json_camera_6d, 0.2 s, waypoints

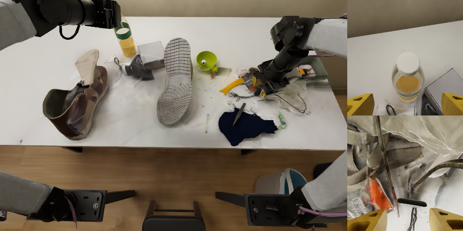R 307 -95 589, 0 38 93, 34 87 -35, 35. L -196 -295 474, 17 -50 85, 98 18 -9, 58. Camera 542, -1 -39 -92
{"right": {"position": [0.307, -0.095, 0.589], "rotation": [0.942, -0.310, 0.126, 0.335, 0.873, -0.355], "gripper": 0.035}, "left": {"position": [-0.196, -0.295, 0.474], "rotation": [0.105, -0.849, -0.518, 0.980, 0.176, -0.090], "gripper": 0.058}}

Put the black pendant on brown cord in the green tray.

{"right": {"position": [0.308, -0.085, 0.603], "rotation": [0.945, -0.299, 0.130, 0.326, 0.868, -0.374], "gripper": 0.036}, "left": {"position": [-0.196, -0.295, 0.474], "rotation": [0.105, -0.849, -0.518, 0.980, 0.177, -0.090], "gripper": 0.058}}
